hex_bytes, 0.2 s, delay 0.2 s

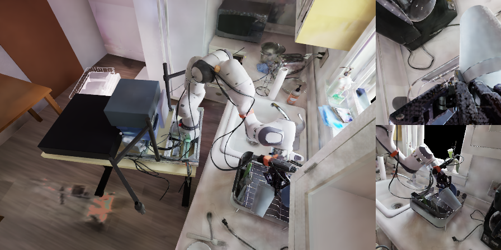R 408 879 283, -10 70 -71, -64 51 58, 7. Camera 1097, 0 79 62, 100 0 0

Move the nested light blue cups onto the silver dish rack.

6CF8A67998268336E7FE9
